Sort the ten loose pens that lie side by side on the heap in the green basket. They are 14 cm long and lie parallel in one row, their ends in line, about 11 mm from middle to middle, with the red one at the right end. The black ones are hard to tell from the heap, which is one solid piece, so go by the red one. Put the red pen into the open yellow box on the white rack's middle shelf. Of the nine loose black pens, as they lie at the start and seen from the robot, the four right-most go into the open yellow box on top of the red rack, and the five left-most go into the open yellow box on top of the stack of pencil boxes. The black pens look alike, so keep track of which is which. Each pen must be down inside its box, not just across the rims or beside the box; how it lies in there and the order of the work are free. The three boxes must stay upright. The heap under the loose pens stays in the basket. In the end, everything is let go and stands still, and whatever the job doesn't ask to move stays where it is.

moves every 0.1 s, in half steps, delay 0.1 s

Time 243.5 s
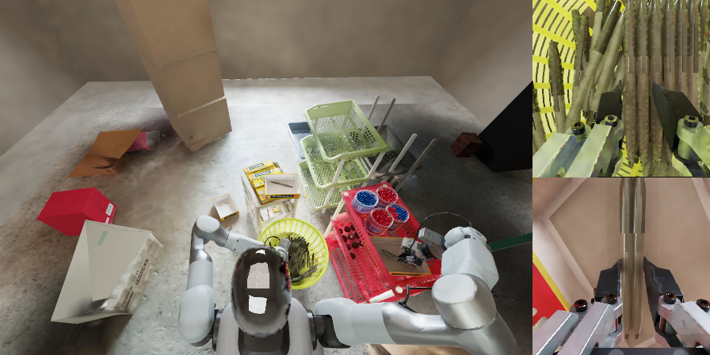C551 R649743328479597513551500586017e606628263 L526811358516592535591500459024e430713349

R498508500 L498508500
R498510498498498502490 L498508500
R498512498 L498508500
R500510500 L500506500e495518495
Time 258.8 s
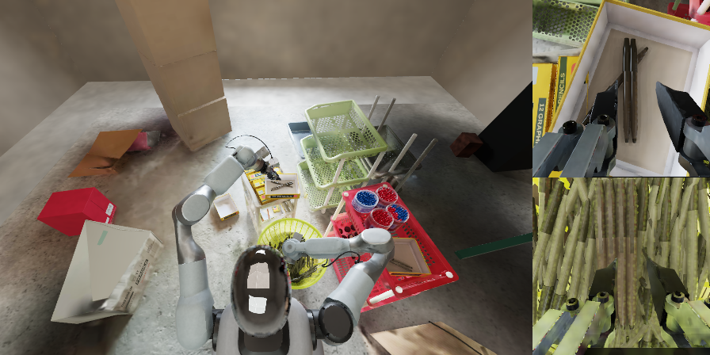C551 R536809354509597523592501460023e613702328 L519727435556580519534499406029e432658341

R498510498
R498512498
R497510496498498500500
R498508498
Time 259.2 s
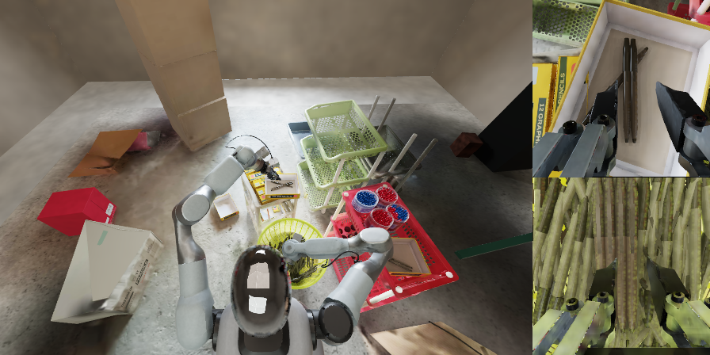C551 R536811354509597523592501460023e612702329 L519727435556580519534499406029e432658341

R500510498
R500512498
R498512498
R500512498
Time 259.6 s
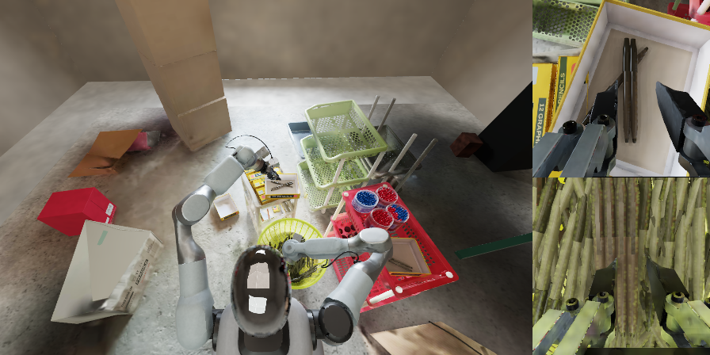C551 R536813354509597523592501461023e612703329 L519727435556580519534499406029e432658341

R499512496
R499508496500500498477
R498504498500498500477
R498502498500498500484
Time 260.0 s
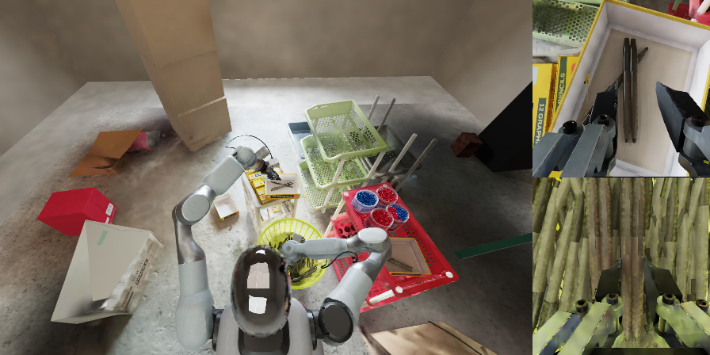C551 R536814354509597523592500460017e611704329 L519727435556580519534499406029e432658341

R498502498500500500484
R500502498500500500484
hold
hold
